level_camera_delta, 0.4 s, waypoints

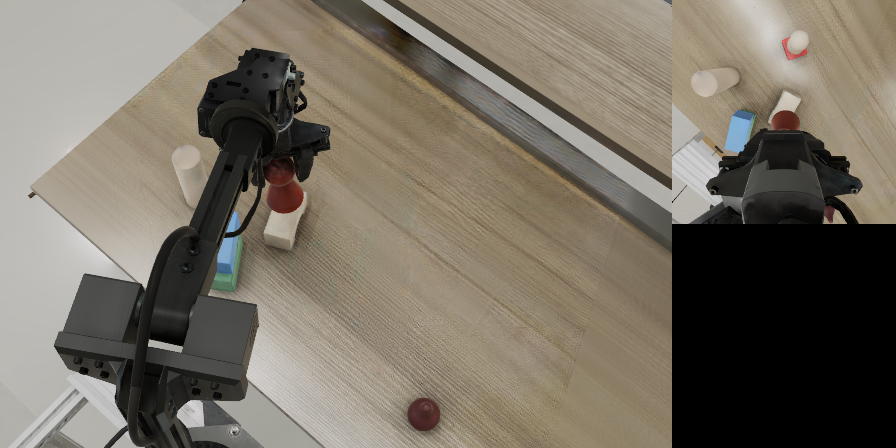R -55 704 389, 0 100 1, 98 0 20, 31. Camera 833, 0 91 42, 100 0 0

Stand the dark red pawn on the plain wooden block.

R499528501501499501494
